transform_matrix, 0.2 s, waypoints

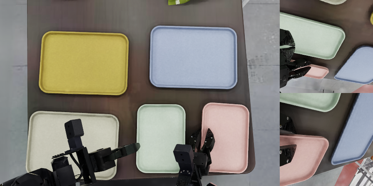R 262 -240 -141, 68 -41 -61, -6 -86 51, 21. L 228 -2 -46, 20 -72 -66, 18 -64 75, 3. Camera 300 -8 851, 10 -1 -99, -4 -100 1
right matrix: 0.731 -0.060 0.679 0.262 0.307 -0.861 -0.406 -0.240 0.609 0.505 -0.611 -0.141; gripper: 0.021
left matrix: 0.964 0.178 0.196 0.228 0.265 -0.639 -0.722 -0.002 -0.003 0.749 -0.663 -0.046; gripper: 0.003

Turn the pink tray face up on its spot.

right matrix: 0.736 -0.054 0.675 0.260 0.305 -0.864 -0.401 -0.238 0.605 0.501 -0.619 -0.144; gripper: 0.000
left matrix: 0.963 0.180 0.200 0.229 0.269 -0.647 -0.713 0.002 0.001 0.741 -0.672 -0.049
